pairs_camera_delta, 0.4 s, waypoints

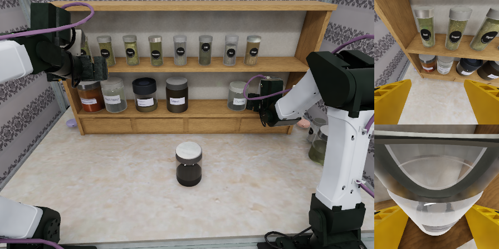R 312 -90 840, 32 -28 91, 95 16 -28, 93. L -296 -149 613, -12 -10 99, 99 -7 12, 92. Camera 530, 0 -82 -57

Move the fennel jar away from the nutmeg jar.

R: position x=+0 y=-5 z=-2 rotation rx=+1.1 ry=-0.3 rz=+0.3 grip=+1 | L: rotation rx=-0.1 ry=+0.0 rz=+0.0 grip=+1
